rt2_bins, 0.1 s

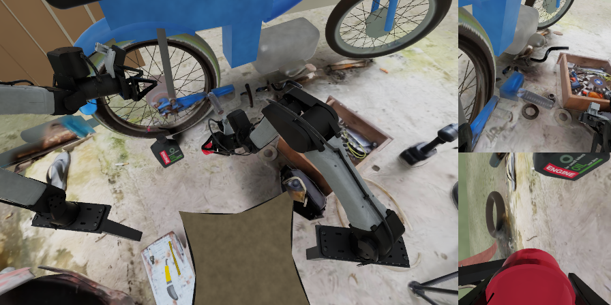R 313 55 334, -1 86 -51, 22 -50 -84, 49. L 400 231 597, 67 -67 -33, -65 -74 17, 94. Camera -85 -106 1034, 48 10 -87, 11 -99 -6

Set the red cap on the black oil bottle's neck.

0 128 129 136 134 134 127 235 124 120 123 125 126 121 12
